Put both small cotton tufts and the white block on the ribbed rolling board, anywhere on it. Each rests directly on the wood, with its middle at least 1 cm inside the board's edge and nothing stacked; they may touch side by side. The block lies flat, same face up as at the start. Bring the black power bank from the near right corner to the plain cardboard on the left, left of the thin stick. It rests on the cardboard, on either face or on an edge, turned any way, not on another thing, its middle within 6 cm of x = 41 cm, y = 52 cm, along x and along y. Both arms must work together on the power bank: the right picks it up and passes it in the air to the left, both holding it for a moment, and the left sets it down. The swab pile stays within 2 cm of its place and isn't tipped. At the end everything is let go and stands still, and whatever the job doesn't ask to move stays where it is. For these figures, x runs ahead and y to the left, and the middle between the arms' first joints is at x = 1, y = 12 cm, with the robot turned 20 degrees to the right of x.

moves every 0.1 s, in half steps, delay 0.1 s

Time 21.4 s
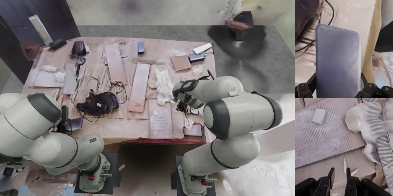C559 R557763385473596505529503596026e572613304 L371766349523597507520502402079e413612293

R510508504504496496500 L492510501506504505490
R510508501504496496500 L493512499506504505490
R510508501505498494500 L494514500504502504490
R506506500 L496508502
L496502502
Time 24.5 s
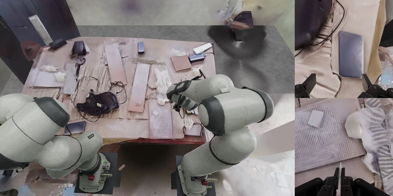C559 R552767387476597508526499597006e569615309 L365755354521597511517507402088e420611289

R501504501 L499506501
R497496503
hold
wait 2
R486498498500508497494
R473496497498514496494
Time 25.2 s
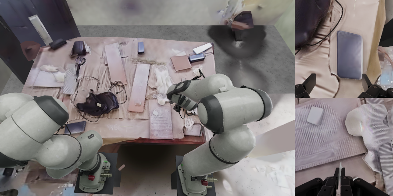C559 R551768387476597508528499596006e568615310 L365756354520597510517507402088e419611290

R454496497498522490494
R450496496496528489494
R445496496496530486494
R445498496495530488494
R459508501495528488494
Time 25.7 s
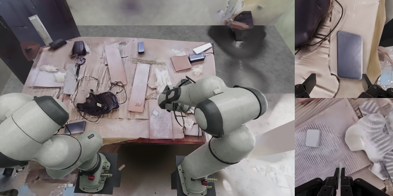C559 R538767386487599509551499586006e565615310 L365756354520597511517507402088e419611290

R472520505496528489494
R490528505497522492494
R496524504498514493494
R500520503500506497494
R500518506
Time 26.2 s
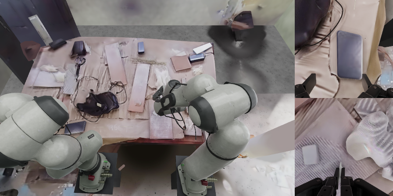C559 R534772387495600508564497577006e561617314 L365756354520597511517507402088e419611290

R500512503500500500514
R499504501500500500514
R499498501500500500513
hold
R508482497499504501500
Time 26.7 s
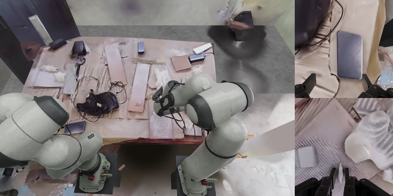C559 R533773387495600508564497577020e561618315 L365756354520597511517507402088e419611290

R514464496500506503500
R534454498498516509500
R548458497495524512500
R558476501495526512506
R557484502495524512506
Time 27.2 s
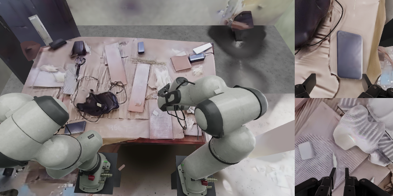C559 R542764387489599507576504564022e566615308 L365756354520597511517507402088e419611290

R555498501495524512505
R558502504497524513500
R554504505498520511500
R546506503498516509500
R536506502498514506500
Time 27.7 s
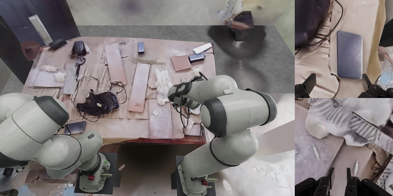C559 R557764388481598507587514547026e570614307 L365756354520597511517507402088e419611290

R519504503497508503500
R514502502499506504500
R517502502499506504500
R523504501500506503500
R518502500499506501500
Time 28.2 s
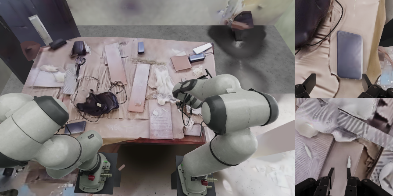C559 R562765388478597508590517540026e571614308 L365756354520597511517507402088e419611290

R513502503499506501500
R516502503497506503500
R517502502499506504500
R513502501
R506502500
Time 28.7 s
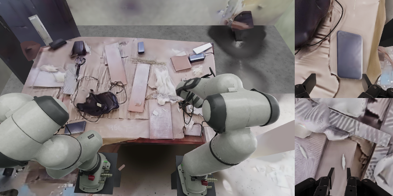C559 R565765389476597508591520536026e572615309 L365756354520597511517507402088e419611290

hold
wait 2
R496520502
R490540505
R488556508
R488554511
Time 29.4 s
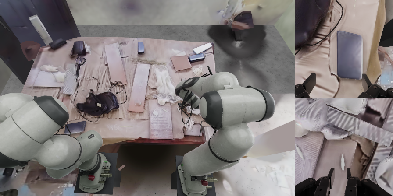C559 R564772389476597507591520536027e570617315 L365756354520597511517507402088e419611290

R491538510
R493528507
R496520504
R497516503
R500508503500500500474
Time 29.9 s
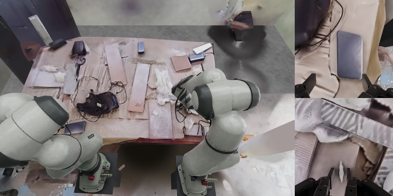C559 R562780390476597508591520536026e567621324 L365756354520597511517507402088e419611290

R501502501500500500474
R500502500500500500477
R500500500500500500487
R501498501500500500492
R501498501500500500493
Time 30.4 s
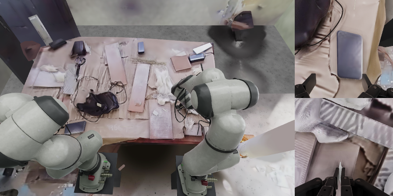C559 R561780390476597508591520536007e567621323 L365756354520597511517507402088e419611290

R497482500500500500493
R492464501
R483442498
R483434495
R491462495
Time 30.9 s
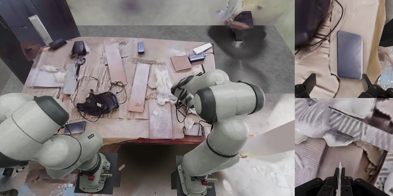C559 R558770391476597508591520536007e568618318 L365756354520597511517507402088e419611290

R501488496
R505508497
hold
hold
hold
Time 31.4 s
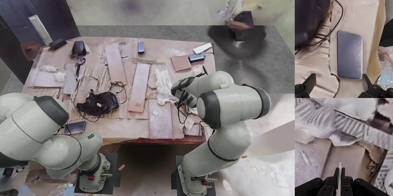C559 R558769391476597508591520536007e569616313 L365756354520597511517507402088e419611290

hold
R481498488501500496494
R460496475501502493494
R442494462499502489494
R445494462501502487493
R451494465501502487493
R448496462499502489493
